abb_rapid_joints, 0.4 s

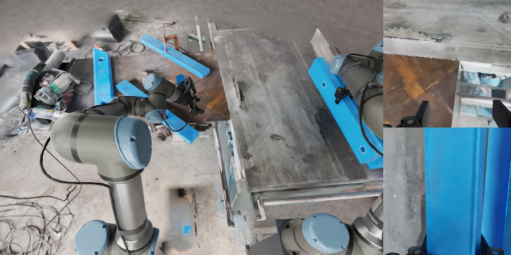R joints -108 -119 -79 -74 90 -22, 597 -712 146, -1 0 -100, 7 -100 0, 50. L joints -97 -115 -105 -32 51 64, 596 -4 141, 15 -68 -72, -98 -21 -1, 75. Camera -103 47 995, 56 0 -83, -3 -100 -1
T_ROB_R: MoveAbsJ [-107.9,-119.3,-79.3,-73.5,90.3,-22.4], vmax, fine, tool0;
T_ROB_R: g_MoveTo 50.4;
T_ROB_L: MoveAbsJ [-97.1,-114.8,-105.1,-32.0,50.7,63.9], vmax, fine, tool0;
T_ROB_L: g_MoveTo 74.8;

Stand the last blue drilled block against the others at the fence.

T_ROB_R: MoveAbsJ [-108.9,-120.4,-79.7,-71.5,90.3,-22.3], vmax, fine, tool0;
T_ROB_R: g_MoveTo 9.8;
